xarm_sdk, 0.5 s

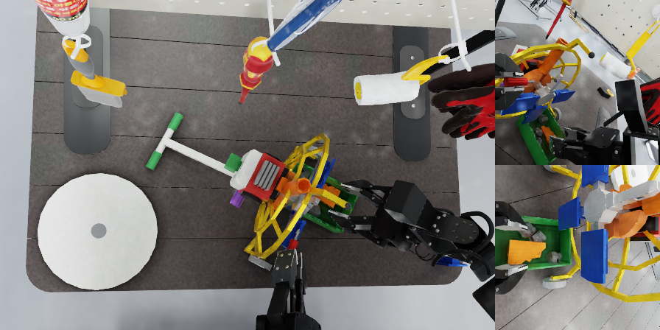R 480 -105 60, 29 57 -77, 89 -46 0, 42. L 394 22 176, 92 -13 -37, -36 -65 -67, 11. Camera 446 212 856, 12 -19 -98, -1 -98 19
right.set_servo_cartesian([479.7, -105.1, 60.2, -179.8, -40.0, 62.7])
right.set_gripper_position(337)
left.set_servo_cartesian([394.0, 22.2, 176.3, -119.2, -40.1, -78.2])
left.set_gripper_position(89)

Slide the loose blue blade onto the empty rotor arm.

right.set_servo_cartesian([419.1, -162.7, 96.8, -186.5, -50.4, 51.3])
right.set_gripper_position(338)
left.set_servo_cartesian([394.0, 22.2, 176.3, -119.2, -40.1, -78.1])
left.set_gripper_position(0)
